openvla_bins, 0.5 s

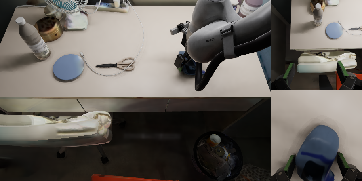R 228 -112 839, 1 46 89, 85 -47 23, 90. L -445 -93 395, 0 -5 100, 100 0 0, 90. Camera 1445, -1 -46 -89

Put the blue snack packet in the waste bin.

127 129 127 128 128 128 251 128 128 128 128 128 128 253
